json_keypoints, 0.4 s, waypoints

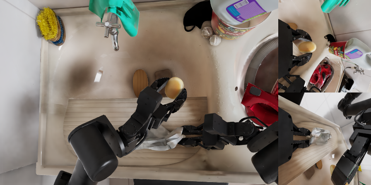R 234 8 -15, -10 84 -53, 94 -9 -32, 13. L 394 18 78, 62 -48 -63, -56 -82 8, 54. Camera 299 -1 850, 10 17 -98, 2 -99 -16
{"right": {"points": [246.3, -93.2, 48.4, 218.4, 9.3, -9.8, 249.8, 6.5, -20.3]}, "left": {"points": [320.1, 75.0, 153.6, 373.2, -12.7, 81.2, 414.7, 48.2, 75.5]}}

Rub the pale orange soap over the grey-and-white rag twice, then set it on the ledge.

{"right": {"points": [246.3, -93.2, 48.4, 222.7, 8.9, -11.2, 245.6, 6.9, -18.8]}, "left": {"points": [364.4, 40.7, 160.9, 408.3, -39.9, 81.9, 432.5, -17.6, 79.4]}}
